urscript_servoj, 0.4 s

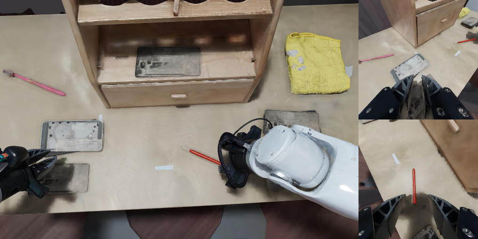R joints -16 -29 -8 -115 67 53 5, 366 -129 78, 16 31 -94, 88 -47 0, 48. L joints 120 -32 -108 -116 -31 41 -37, 374 293 113, 50 -41 -76, -64 -77 -1, 19. Camera 234 8 835, 30 -3 -96, -4 -100 2
servoj([-0.2835, -0.5145, -0.1402, -2.0132, 1.1736, 0.9268, 0.0936]) # right
rq_move(104) # right
servoj([2.0998, -0.5599, -1.8918, -2.0226, -0.5431, 0.7217, -0.6484]) # left
rq_move(197) # left

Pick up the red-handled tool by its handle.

servoj([-0.2583, -0.5450, -0.1750, -2.0008, 1.1357, 0.9222, 0.1290]) # right
rq_move(105) # right
servoj([2.0978, -0.5443, -1.8868, -2.0159, -0.5538, 0.7184, -0.6538]) # left
